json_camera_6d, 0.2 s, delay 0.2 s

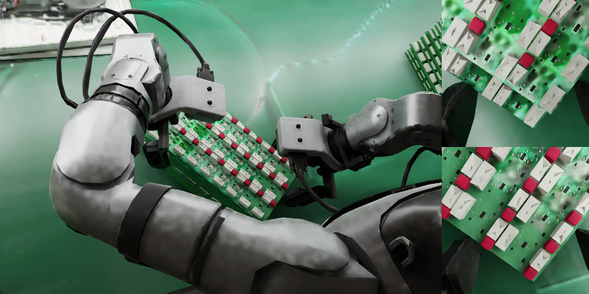R 83 38 839, -68 37 63, -5 -89 46, 80. L -79 -13 803, 7 46 88, 2 88 -47, 79. Camera 724, 33 -44 -84
{"right": {"position": [0.083, 0.038, 0.839], "rotation": [-0.730, -0.278, -0.625, -0.055, -0.887, 0.459], "gripper": 0.080}, "left": {"position": [-0.079, -0.013, 0.803], "rotation": [0.998, -0.049, -0.049, 0.020, 0.884, -0.466], "gripper": 0.079}}

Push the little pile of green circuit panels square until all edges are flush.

{"right": {"position": [0.084, 0.032, 0.843], "rotation": [-0.748, -0.278, -0.603, -0.036, -0.890, 0.455], "gripper": 0.079}, "left": {"position": [-0.078, -0.007, 0.800], "rotation": [0.997, -0.063, -0.034, 0.040, 0.884, -0.465], "gripper": 0.080}}
